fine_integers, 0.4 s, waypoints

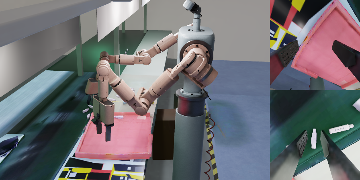R 670 -198 32, 36 -9 -93, -57 -81 -14, 31. L 431 415 120, 3 2 -100, 66 -75 1, 82. Camera 85 1766 860, 13 -93 -34, -99 -14 0
67042,-19773,3156,-28997,9699,-5880,3074,43130,41473,12030,-29333,-11082,-478,8172

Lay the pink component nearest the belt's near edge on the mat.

66383,-19161,3219,-28950,9837,-5556,3074,43228,41715,12128,-29330,-11093,-503,8172
